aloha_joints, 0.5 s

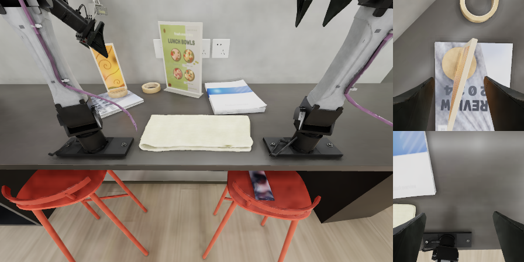R joints -11 85 111 -87 -5 -11, 274 -368 312, 49 -1 -87, 1 -100 2, 87. L joints 26 98 95 -68 38 61, 363 405 204, 50 -45 -74, -67 -75 1, 64. Camera -328 2 343, 77 1 -64, 1 -100 0
[0.451, 1.717, 1.661, -1.185, 0.669, 1.061, 0.73, -0.195, 1.481, 1.934, -1.516, -0.086, -0.191, 1.00]

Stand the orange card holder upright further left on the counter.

[0.451, 1.716, 1.660, -1.183, 0.668, 1.061, 0.00, -0.195, 1.481, 1.934, -1.516, -0.086, -0.191, 1.00]
